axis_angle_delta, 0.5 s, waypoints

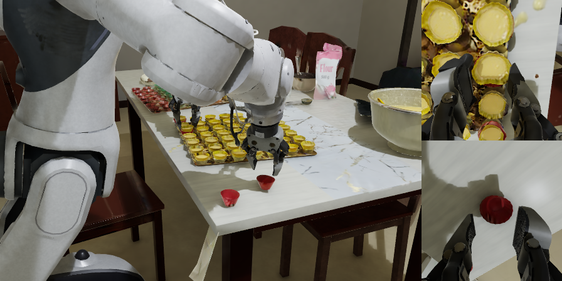R 360 -213 56, 20 27 -94, 79 -61 -1, 45. L 286 165 43, -2 -34 -94, -100 8 0, 36. Camera -46 -941 450, 32 87 -37, 94 -35 0

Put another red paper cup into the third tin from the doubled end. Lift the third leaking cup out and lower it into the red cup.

right position: 0.0 0.0 0.0; rotation: -0.34 0.54 -0.77 0.1; gripper: 4.4
left position: -0.1 0.3 -0.4; rotation: 0.72 0.43 0.54 0.5; gripper: 3.3
